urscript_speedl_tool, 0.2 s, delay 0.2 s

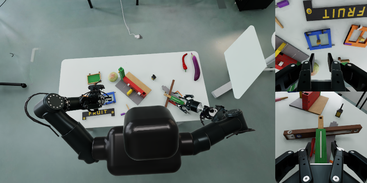R 297 1150 309, -71 53 46, 44 -18 88, 50. L -244 1061 299, -3 95 32, -100 -1 -7, 32. Camera 1214, -1 95 31, 100 1 0

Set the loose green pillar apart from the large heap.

speedl(in_tool([-0.004, -0.002, 0.013, 0.00, 0.00, 0.00]), a=5) # right
rq_move(111) # right
speedl(in_tool([0.000, 0.000, 0.000, 0.00, 0.00, 0.00]), a=5) # left
rq_move(161) # left
